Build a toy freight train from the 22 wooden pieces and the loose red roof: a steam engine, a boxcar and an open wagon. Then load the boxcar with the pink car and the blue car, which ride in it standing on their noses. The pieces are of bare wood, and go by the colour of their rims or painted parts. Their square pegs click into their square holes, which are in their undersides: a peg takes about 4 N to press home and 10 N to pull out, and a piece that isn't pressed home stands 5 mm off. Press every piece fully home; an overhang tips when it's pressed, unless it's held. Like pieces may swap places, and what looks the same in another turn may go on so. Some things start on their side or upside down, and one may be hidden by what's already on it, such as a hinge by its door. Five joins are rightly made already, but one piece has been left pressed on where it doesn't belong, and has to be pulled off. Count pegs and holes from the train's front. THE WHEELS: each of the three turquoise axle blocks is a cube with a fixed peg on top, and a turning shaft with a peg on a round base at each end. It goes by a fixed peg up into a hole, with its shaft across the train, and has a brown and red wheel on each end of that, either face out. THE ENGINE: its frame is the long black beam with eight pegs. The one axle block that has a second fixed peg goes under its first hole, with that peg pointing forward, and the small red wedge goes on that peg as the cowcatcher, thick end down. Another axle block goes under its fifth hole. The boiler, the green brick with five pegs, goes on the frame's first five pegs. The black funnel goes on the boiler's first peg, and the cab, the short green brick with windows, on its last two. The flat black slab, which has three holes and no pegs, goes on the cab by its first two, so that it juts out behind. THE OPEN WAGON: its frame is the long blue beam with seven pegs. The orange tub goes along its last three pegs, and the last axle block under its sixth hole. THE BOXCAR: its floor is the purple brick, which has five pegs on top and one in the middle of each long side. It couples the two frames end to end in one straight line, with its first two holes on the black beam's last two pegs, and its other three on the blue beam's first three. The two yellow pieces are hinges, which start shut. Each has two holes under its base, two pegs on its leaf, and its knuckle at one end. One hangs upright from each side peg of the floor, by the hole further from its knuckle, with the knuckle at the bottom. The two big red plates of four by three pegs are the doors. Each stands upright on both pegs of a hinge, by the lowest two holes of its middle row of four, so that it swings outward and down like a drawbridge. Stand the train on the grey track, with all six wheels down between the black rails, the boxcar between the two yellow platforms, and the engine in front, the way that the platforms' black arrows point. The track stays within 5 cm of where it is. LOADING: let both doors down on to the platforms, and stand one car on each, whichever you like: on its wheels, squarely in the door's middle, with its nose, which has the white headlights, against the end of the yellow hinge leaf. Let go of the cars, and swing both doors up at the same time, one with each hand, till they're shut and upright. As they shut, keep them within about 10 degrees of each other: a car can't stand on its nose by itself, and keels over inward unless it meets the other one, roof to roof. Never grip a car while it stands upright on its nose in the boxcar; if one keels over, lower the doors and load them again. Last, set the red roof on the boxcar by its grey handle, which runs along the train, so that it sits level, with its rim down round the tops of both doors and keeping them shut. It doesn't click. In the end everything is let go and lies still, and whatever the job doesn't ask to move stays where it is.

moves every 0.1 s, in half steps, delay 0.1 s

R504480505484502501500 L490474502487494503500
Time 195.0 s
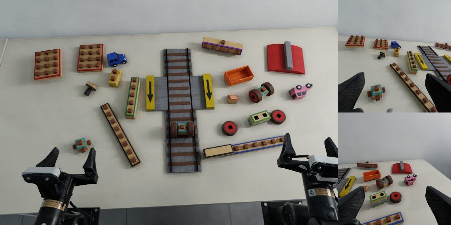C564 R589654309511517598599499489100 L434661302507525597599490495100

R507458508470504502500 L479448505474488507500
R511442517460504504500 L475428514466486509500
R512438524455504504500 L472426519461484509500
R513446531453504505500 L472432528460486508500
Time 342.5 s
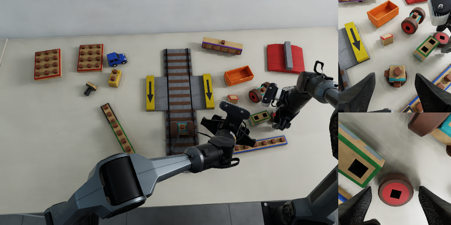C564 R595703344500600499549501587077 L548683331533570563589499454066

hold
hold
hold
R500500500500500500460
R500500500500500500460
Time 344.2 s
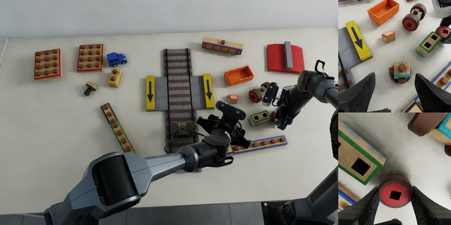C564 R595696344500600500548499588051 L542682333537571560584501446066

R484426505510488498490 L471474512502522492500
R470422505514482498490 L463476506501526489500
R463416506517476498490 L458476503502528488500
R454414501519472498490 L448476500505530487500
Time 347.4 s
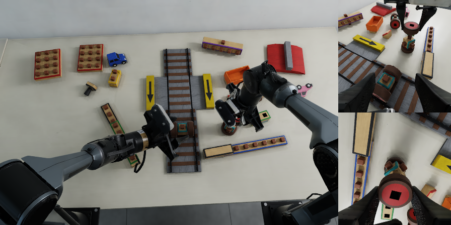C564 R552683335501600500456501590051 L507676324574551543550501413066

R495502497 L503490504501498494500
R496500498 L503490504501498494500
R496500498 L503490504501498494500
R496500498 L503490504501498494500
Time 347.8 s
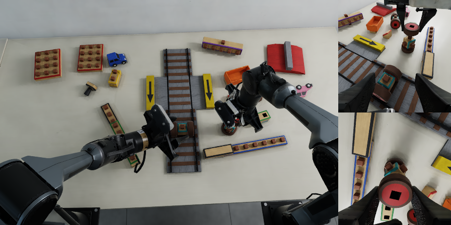C564 R552684335502600500455501590051 L507676324574551544550501413066

R496500498 L503490504501500494500
R496500500 L503488504501500494500
R496500498 L503488504499498493500
R496500498 L505488503501500494500
R496500500 L505488503501500494500
R496500500 L504488502501500494500
R496498498 L504488502501500494500
R496504498 L505488503501500494500
R496510498 L505488503501500494500
R496510498 L504488502501500494500
R494510499 L504488502501500494500
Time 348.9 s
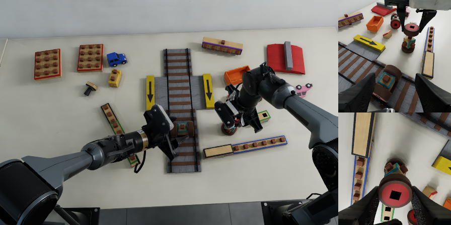C564 R552685335501600500455500590051 L507676324574551544550501413066

R492508498 L505488503501500494500
R492506498 L505488503501500494500
R493504496 L504488502501500494500
R495502497 L503488504501500494500
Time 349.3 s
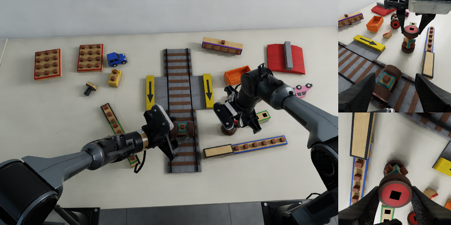C564 R552686335501600500455500590051 L507676324574551544550501413066

R496502498 L505488503501500494500
R496502498 L505488503501500494500
R496502498 L505488503501500494500
R496502498 L503488504501500494500
R496500500 L503488504501500494500
L504488505501500494500
L504488505499498493500
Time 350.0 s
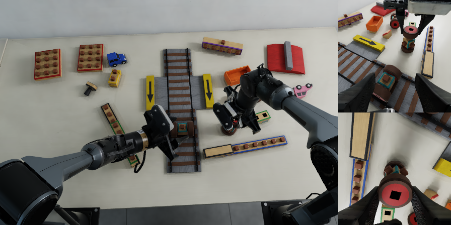C564 R551686334501600500456501590051 L507676324574551543550501413066

L504488505499498493500
L504488505499498493500
L504488505501498494500
L504488505501498494500
L503488504501500494500
L503490504501500494500
L504490505501500494500
L503490504
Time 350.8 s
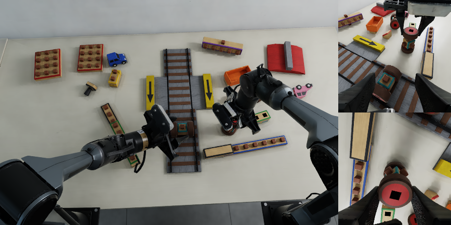C564 R551686334501600500456501590051 L507676324574551543550501413066

L503492504
L503492504
L503492504
L503492504
R501502498 L503492504
R503504499501500498490 L501492503
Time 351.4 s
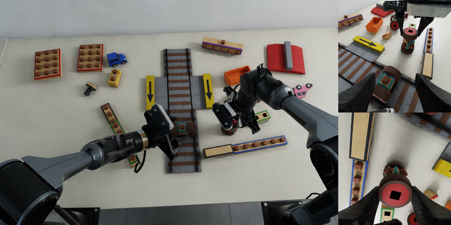C564 R551686335501600500456500590051 L508675324575550543550501413066

R503506499 L501496503
R504506497
R504508497
R505510496
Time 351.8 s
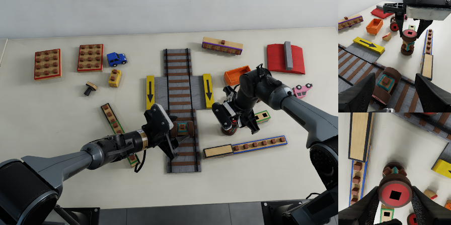C564 R551686335501600501456500590051 L508675324575549543550501413066

R505510494
R504512493497498496490
R504512493
R504514493
R504514493
R504514493
R504512493
R504514493
R504512493
R504512493
R502512492
R504512493
R504512493
R504512493
R504512493
R504512493
R504512493
R503490495
R502466496498500499490
R513452500
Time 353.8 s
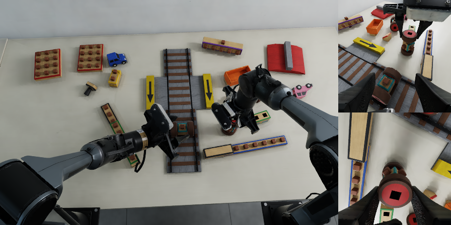C564 R550685335501600501456500590051 L508675324575549543550500413066

R525444504
R521462499
R514482498
R506498497
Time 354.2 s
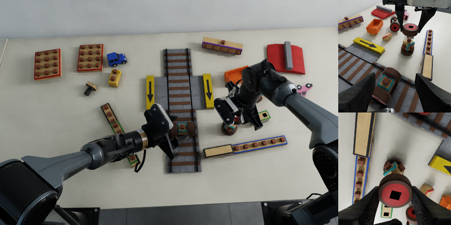C564 R552681335501600500456501590051 L508675324575549543550500413066

R504504497
R502508496
R500510496
R502508496
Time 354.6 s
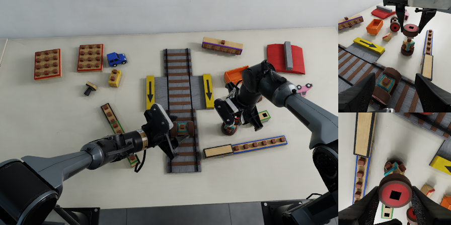C564 R552682335501600500456500590051 L508675324575549543550500413066

R504506497
R504502497
R505500496
R505500496
